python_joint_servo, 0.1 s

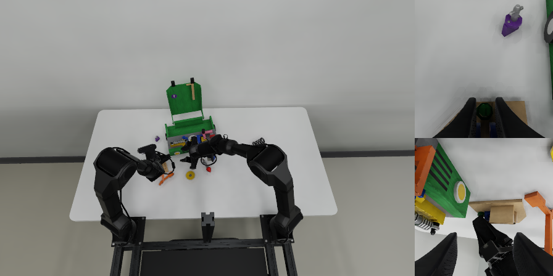R joints 41 119 -69 79 27 63, 303 88 93, 12 71 -69, -99 5 -13, 48. L joints -32 109 -30 -67 -35 20, 324 234 34, 63 21 -74, 34 -94 2, 14. Camera -126 -9 991, 50 -1 -87, -2 -100 1
right.servo_j([0.722, 2.084, -1.212, 1.371, 0.479, 1.094])
right.gripper.move(0.048)
left.servo_j([-0.563, 1.899, -0.525, -1.172, -0.616, 0.349])
left.gripper.move(0.014)

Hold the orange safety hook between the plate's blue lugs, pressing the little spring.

right.servo_j([0.818, 2.070, -1.154, 1.281, 0.309, 0.926])
right.gripper.move(0.050)
left.servo_j([-0.602, 1.766, -0.493, -1.300, -0.568, 0.471])
left.gripper.move(0.013)
